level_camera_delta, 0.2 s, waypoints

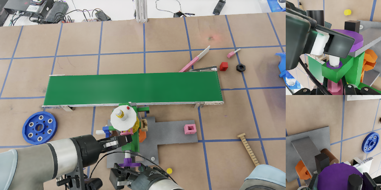R -67 554 24, -50 79 37, -85 -52 -4, 72. L -78 549 100, 63 70 33, -73 68 -3, 22. Camera 807, -4 91 41, 100 5 0

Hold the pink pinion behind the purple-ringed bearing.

R499500504500500500460 L500500500500500500478
